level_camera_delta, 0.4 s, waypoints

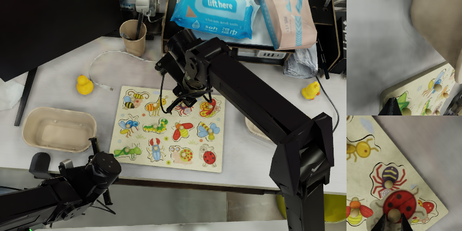R 57 764 394, -4 98 20, 71 -11 70, 11. L -143 831 242, 15 76 63, -15 -61 78, 0. Camera 850, 2 91 40, 100 -2 0

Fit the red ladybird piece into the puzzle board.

R518507449480505480489 L502499501501500499500
